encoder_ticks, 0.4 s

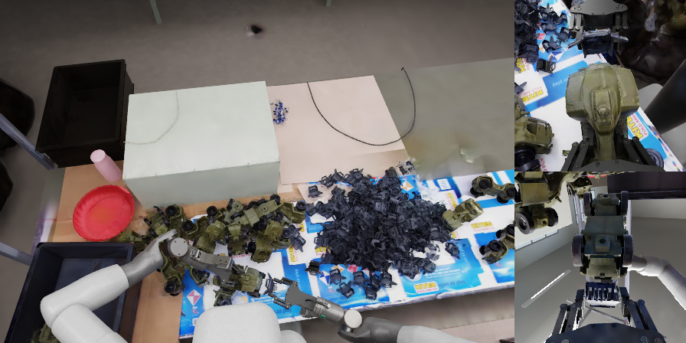R joints -5 72 -62 -113 -146 46 -6, 240 -83 220, 45 89 2, -89 45 3, 42. L joints -80 51 110 -101 -49 -2 -52, 284 35 188, -31 -74 -59, -93 36 4, 25. Camera 45 -25 1352, 49 -3 -87, -8 -100 -1
1997,2871,1341,764,385,2575,1978,42,1139,2630,3299,900,1495,2028,1459,25

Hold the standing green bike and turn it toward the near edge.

1996,2795,1331,835,409,2637,1942,0,1139,2636,3300,891,1488,2042,1465,0
